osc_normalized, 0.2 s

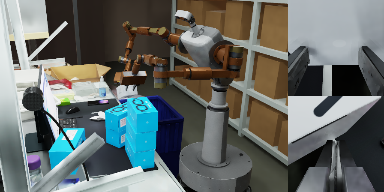R 427 -314 577, 43 71 -56, 83 -55 -6, 0. L 432 -100 652, 4 -54 -84, -100 2 -6, 39. Camera 979 1677 1279, -32 -88 -34, -94 34 0

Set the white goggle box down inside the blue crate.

[-0.024, -0.017, -0.017, 0.000, 0.000, 0.000, 0.99, -0.027, -0.023, -0.012, 0.000, 0.000, 0.000, 0.04]
